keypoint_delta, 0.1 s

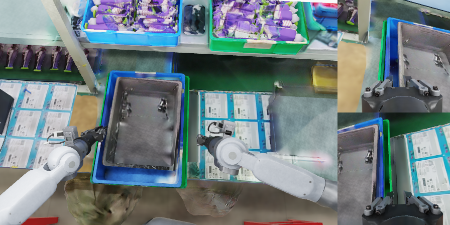R 127 1042 358, -19 86 47, 96 26 -9, 23. L -272 1078 417, 23 70 68, 96 -27 -5, 23. Camera 1227, 0 91 41, 100 0 0

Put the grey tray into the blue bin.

R500500500495499500504501499 L476472483506496501497499502
